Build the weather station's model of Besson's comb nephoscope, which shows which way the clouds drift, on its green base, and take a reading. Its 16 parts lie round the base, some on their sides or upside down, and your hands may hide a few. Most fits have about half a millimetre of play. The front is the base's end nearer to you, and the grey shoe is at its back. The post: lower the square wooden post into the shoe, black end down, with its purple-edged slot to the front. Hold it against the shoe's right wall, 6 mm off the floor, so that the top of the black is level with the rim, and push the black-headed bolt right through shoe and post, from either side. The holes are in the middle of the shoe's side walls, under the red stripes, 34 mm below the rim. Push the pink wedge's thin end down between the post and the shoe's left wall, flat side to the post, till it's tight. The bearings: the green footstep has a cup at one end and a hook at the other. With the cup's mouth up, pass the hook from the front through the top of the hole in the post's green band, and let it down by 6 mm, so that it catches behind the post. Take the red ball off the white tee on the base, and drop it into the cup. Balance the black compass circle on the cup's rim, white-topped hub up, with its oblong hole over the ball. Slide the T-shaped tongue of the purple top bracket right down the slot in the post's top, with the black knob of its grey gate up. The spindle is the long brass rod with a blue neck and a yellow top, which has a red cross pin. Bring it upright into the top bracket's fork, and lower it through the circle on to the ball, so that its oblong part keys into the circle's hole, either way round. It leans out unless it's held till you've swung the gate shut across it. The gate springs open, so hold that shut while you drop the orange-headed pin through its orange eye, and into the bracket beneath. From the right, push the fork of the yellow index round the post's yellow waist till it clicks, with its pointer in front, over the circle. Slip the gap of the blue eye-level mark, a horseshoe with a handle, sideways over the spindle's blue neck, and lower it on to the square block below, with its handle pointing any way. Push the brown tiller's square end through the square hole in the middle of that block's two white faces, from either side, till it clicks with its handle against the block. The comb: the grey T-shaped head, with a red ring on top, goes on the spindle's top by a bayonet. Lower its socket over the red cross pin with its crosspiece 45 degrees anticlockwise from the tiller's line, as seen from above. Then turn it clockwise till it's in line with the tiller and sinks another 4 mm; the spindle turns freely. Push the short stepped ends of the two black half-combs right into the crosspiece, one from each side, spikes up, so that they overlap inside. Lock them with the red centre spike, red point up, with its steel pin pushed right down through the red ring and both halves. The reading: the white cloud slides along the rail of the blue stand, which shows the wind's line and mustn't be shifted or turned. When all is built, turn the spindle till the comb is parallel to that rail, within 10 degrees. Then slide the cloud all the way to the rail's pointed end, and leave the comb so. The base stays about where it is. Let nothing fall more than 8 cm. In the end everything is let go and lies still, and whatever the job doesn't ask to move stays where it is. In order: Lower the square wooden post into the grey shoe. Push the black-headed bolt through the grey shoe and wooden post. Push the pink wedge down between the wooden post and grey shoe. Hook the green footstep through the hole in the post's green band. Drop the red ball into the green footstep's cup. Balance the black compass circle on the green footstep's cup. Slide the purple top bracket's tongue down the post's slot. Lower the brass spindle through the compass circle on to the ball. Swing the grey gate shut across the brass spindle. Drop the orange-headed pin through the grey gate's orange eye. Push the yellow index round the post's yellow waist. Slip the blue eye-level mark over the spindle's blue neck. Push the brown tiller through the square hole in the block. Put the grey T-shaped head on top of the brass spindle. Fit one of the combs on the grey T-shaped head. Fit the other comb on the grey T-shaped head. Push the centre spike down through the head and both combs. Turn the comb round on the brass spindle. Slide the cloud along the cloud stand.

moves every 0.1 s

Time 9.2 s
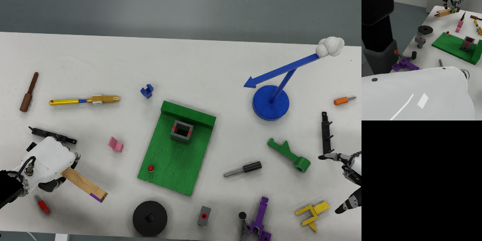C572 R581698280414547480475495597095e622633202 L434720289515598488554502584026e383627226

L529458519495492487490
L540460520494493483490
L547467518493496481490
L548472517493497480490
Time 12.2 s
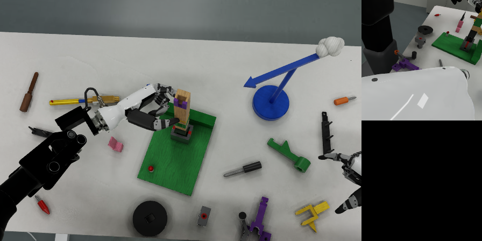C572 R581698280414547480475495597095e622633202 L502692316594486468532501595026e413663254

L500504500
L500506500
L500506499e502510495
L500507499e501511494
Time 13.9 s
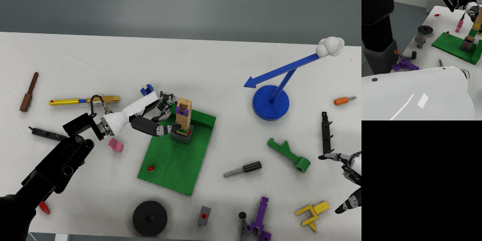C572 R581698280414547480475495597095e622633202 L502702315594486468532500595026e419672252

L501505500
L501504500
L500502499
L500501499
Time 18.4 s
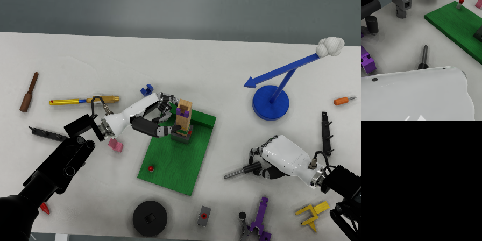C572 R547732294428564473455486588018e613661225 L503704315594486468532501595026e420673252

R502485502
R502482502
R498484505501503501490
R494486508501505501490
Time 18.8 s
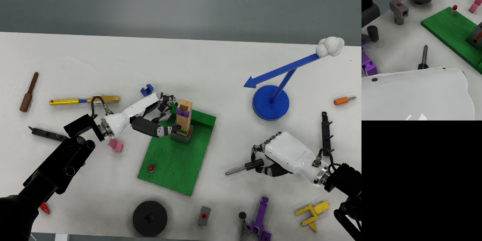C572 R547726295427564476457485589018e614659224 L503704315594486468532501595026e420673252

R482493511500510502490
R473498515500514504490
R466500511500516506490
R466501510500519506490
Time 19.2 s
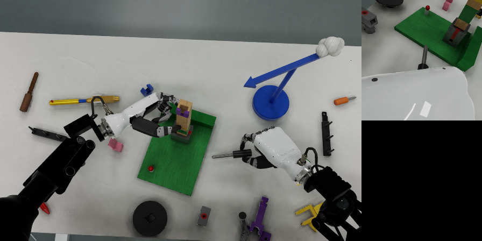C572 R539726302421562495480483597018e611663226 L503704315594486468532501595026e420673252

R472503507499519506490
R478504506499518505490
R486506504500515504490
R488506502500512504490
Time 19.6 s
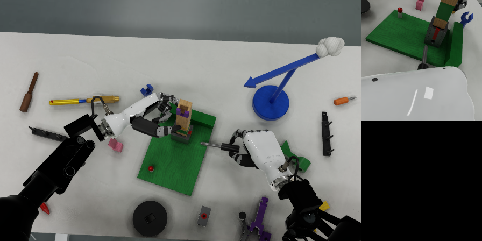C572 R533728305420557516506482598018e606672227 L503704315594486468532501595026e420673252

R492507501499509502490
R491506501499507502490
R489503502499504502490
R487502502
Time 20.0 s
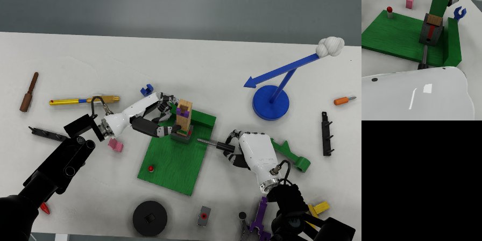C572 R530730306420556522515484597018e603676228 L503704315594486468532501595026e420673252

R491500502e494509498
R496499501e497507496
R498503497
R499501499
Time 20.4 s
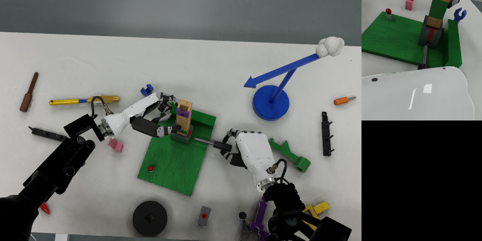C572 R529730307420556522515484597018e601678228 L503704315594486468532501595026e420673252

hold
hold
R497500500501501501490
R496501500501502503490 L501500500499499500490
R495501500
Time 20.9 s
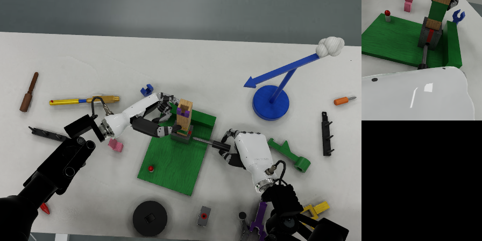C572 R528730307419554523517483597018e600679227 L503704315594486469532501595026e420673252

R496500501
R494499502e494509496
R492499503e492510496 Le501506495
R490504499 Le502507495
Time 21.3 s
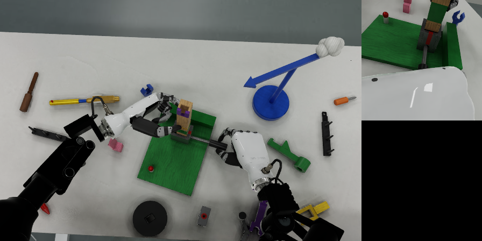C572 R526730307419554524517483597018e599681227 L503704315594486469532501595026e420674251

R490500502
R493499501
R496499500
R497499499
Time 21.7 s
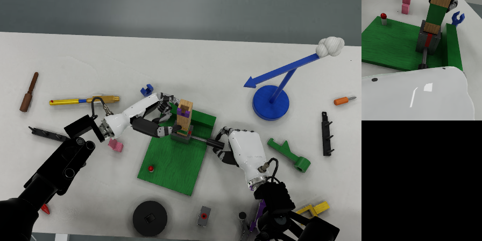C572 R524730308419554524518483597018e597682227 L503704315594486469531502595026e420674251

R498499499
R498499499
hold
hold
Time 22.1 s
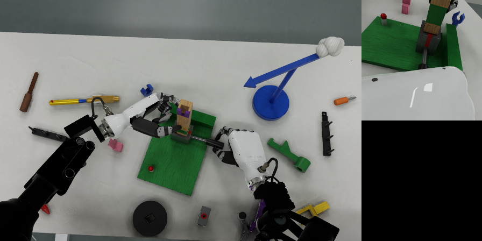C572 R524730308419554524518483597018e597683228 L503704315594486469531502595026e420674250

hold
R493500501
R489500503
R485500504
R485501505
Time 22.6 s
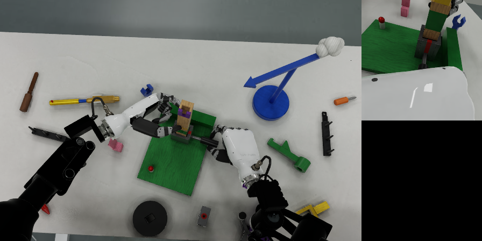C572 R520730310419554524517483597018e594684229 L503704315594486469531502595026e420675250

R485501505e486510501
R486500505e485511499
R487499502
R490498501
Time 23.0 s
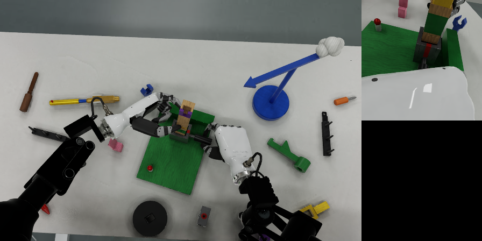C572 R517731311420555524518483597018e590686230 L503704315594486470531502595026e420675250

R492498501
R491498501
R493498501e493507496
R494498500e495506496
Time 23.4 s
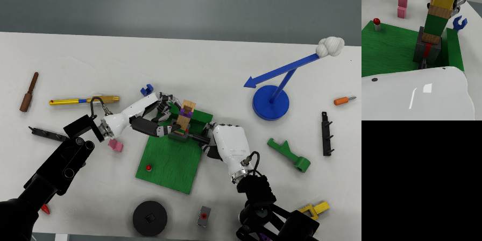C572 R516731312420555524517483597018e588688229 L502704316594486470531502595026e420674250

R494498499
R495498500
R495498500
R495498500
R495498500
R495498500
R495498500
R495498500
R495498500
R495498500
R495498500
R497498500500499500490 L499500500500500498490
R500498500500499498490 L498500500499500496490
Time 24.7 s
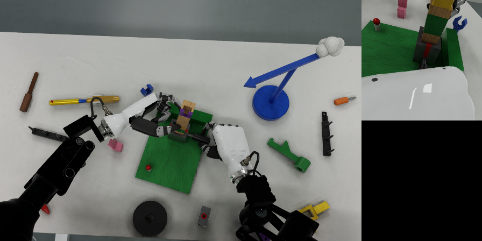C572 R515731312420556524517483597018e588688229 L502704316594484470531501595026e421675250

R502498500500499497490 L498500501498499495490
R504498500499499497490 L497500501498499496490
R503499500e499505493 L497500502499499496490
R502499501e497508490 L496500503499498495490
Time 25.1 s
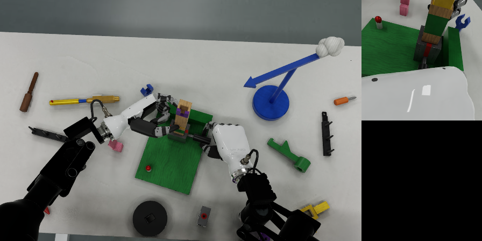C572 R516730311422559521515484598018e588688229 L502704316593479470531502595026e423676250

L497500502499498497490e505506496
L498500502
L498500503
L498500502
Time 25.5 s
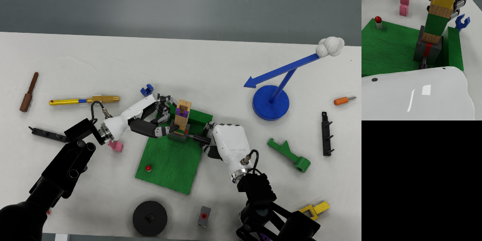C572 R516730311422558522515484598018e588689228 L501704315593476471530502595026e424678249

L498500502
L498500502
L498500502
L498500502
L498500502
L499500502
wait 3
R497500501
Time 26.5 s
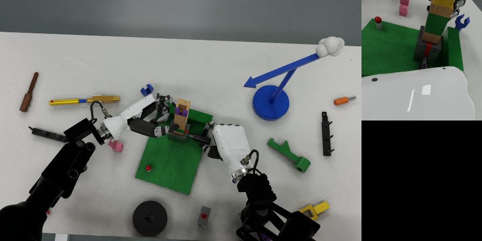C572 R516730311422558522515484598018e587689228 L501704316593476472530502596026e424678249

R494500502
R492500503
R492500503
R492500502e490507496
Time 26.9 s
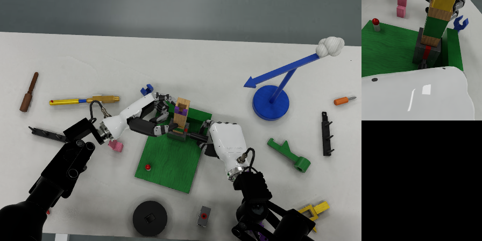C572 R514730313422559523516484597018e585690229 L501704317593476473529502596026e424678249

R492500500e490508494
R492501498 L501500497
R491501499 L501500497
R492500498 L502500497
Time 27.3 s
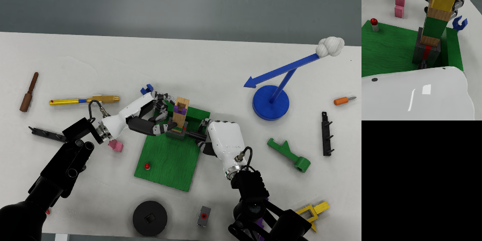C572 R513730314422559523517483597018e583692227 L500704317593476473528502596026e424678249

R494500498 L503500497
R494500497 L503500497
R494500497 L503500497
R494500497 L503500497
R494500497 L503500497
R494500497 L503500497
R494500497 L503500497
R494500497 L503500497
R494500497 L503500497
R494500497 L503500497
R494500497 L503500497
R494500497 L503500497
R497501498499498503490 L501499498499501498490
R499501498498497505490 L500499499499501497490
R502502498498497505490 L499499500499500496490
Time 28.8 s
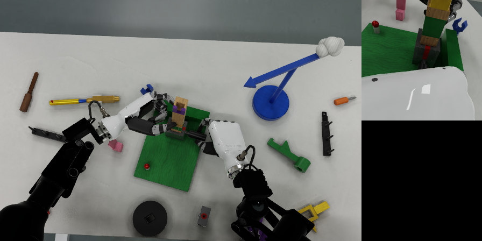C572 R513730314419555521516485598018e584692227 L500704317593474473528502596026e425678250

R504502499497498504490 L499498501498500496490
R503503499498499502490 L499499501
R502502499
R501502499
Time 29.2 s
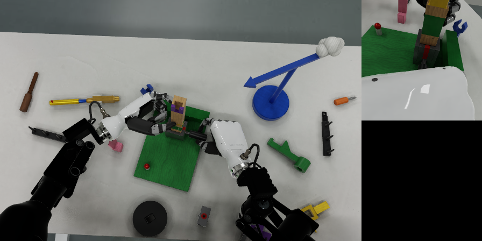C572 R513730314417552519515487598018e585691227 L500704317592471474528503596026e426678250

R501502499
R501502499
R501502499
R501502499
R501502499
R501502499
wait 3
R496501501
R491501502
R490500502
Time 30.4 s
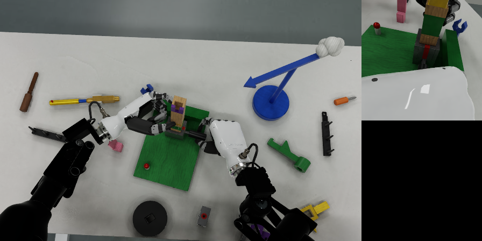C572 R513730314418553520515487598018e584691227 L499704317592471474528503596026e426678250

R490500501
R491500500 L502499499
R490500500 L502499499
R491499500 L502499498
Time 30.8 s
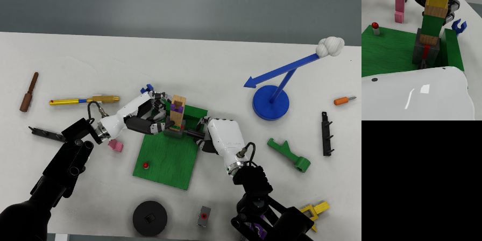C572 R512731315418553520516487598018e583692228 L499704318592471474528503596026e426678250

R492499499 L503499498
R500500500500500500490 L503499498
R500500500 L502499499
R504500499 L502499499
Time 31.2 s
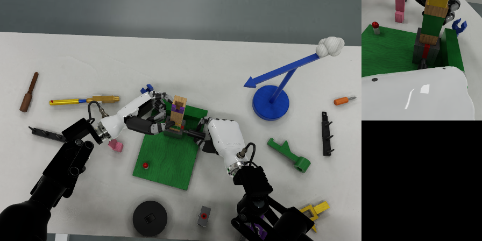C572 R512731315418554520516487598017e583692228 L499704318592471474528503596026e426678250

R504500499 L502499499
R502500500
hold
hold
R501499500502501499490 L499500501500500499490
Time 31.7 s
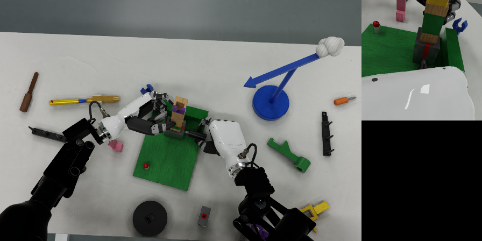C572 R513731314418554520515487598017e584692227 L499704317592471474528503596026e426678250

R502499499505501498490 L497501501499499497490
R502498498506501497490 L496502502498499496490
R502498498506501497490 L495502503498499495490
R501498499503501498490 L496502503499499496490
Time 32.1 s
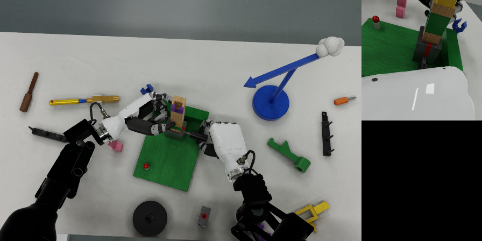C572 R514731313421556525516479597017e584692226 L499704317591467474529504596026e430681248

L496502503
L496502503
L497502502e497498501
L497502502e496498501
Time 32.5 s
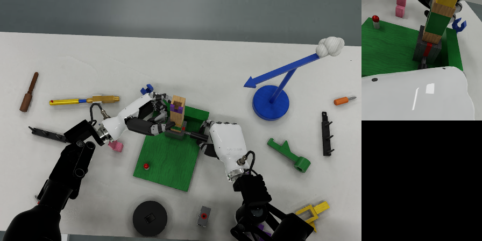C572 R514730313421556525516479596017e584692226 L499704317590466475528504596026e431682247

L497502502e496498501
L497502502e495498501
L497502502e495497501
L498501501e495497501
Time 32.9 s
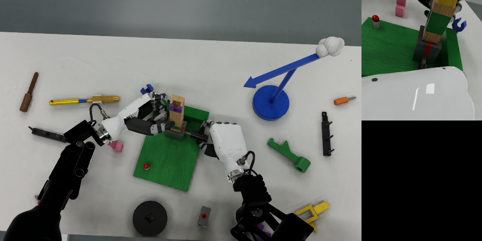C572 R514730313421556526516479596017e584692226 L499704318590465475528504596026e432682247

L499501501e495497502
Le495497502
Le495497502
R497500501 L499501500500500500490
R494500502
R491499502
R491499502
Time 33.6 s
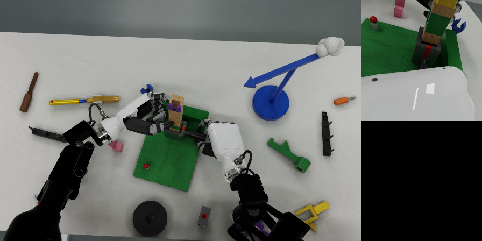C572 R513730314422556526517479596017e582693226 L498704318591465476527504596026e431682247

R491499502
R491499501e491505497
R492499500e491506496
R491500499 L502500499
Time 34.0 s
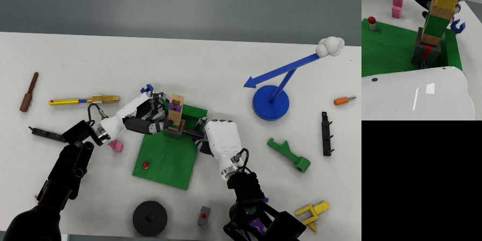C572 R511730315422557527517478596017e580694226 L498704318591465477527504596026e431682247

R492500499 L502500499
R493499499 L502500498
R494499498 L503500498
R494499498 L502500498
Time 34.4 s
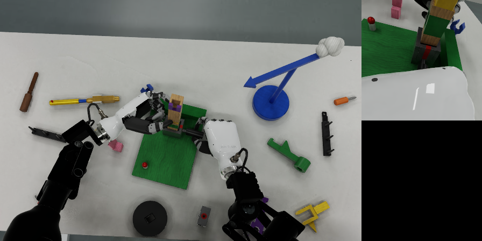C572 R511730315422557527518478596017e579694226 L498704318591465477526504596026e431682247

R494499498 L502500498
R494499498 L502500498
R494499498 L503500498
R494499498 L503500498
